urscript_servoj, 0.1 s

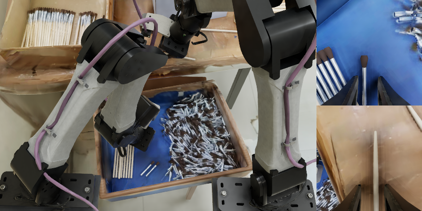R joints 22 122 78 -32 -20 -53, 377 -12 207, 7 40 -91, 98 -21 -2, 25. L joints -44 144 30 46 -7 -16, 211 50 22, 34 -17 -92, -46 -89 0, 21. Camera -130 -11 906, 44 1 -90, 3 -100 0
servoj([0.3900, 2.1360, 1.3549, -0.5548, -0.3558, -0.9233]) # right
rq_move(184) # right
servoj([-0.7690, 2.5147, 0.5208, 0.7997, -0.1157, -0.2737]) # left
rq_move(195) # left

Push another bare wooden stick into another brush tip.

servoj([0.3928, 2.1528, 1.3642, -0.5480, -0.3559, -0.9186]) # right
rq_move(188) # right
rq_move(196) # left
